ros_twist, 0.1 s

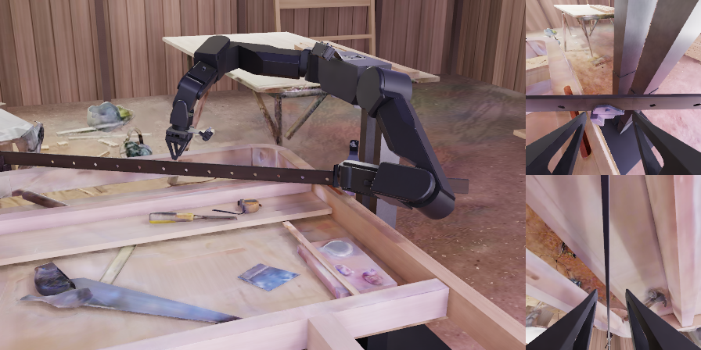R 501 -226 150, 16 -8 -98, 50 86 2, 39. L 26 87 111, -46 -76 -45, -86 52 0, 66. Camera 911 1683 785, -33 -88 -34, -94 35 0

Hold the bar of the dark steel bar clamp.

right_twist: {linear: {x: -0.025, y: -0.001, z: -0.103}, angular: {x: 0.02, y: 0.05, z: 0.00}}
right_gripper: {position: 0.040}
left_twist: {linear: {x: -0.026, y: -0.042, z: -0.011}, angular: {x: -0.04, y: 0.04, z: 0.02}}
left_gripper: {position: 0.068}
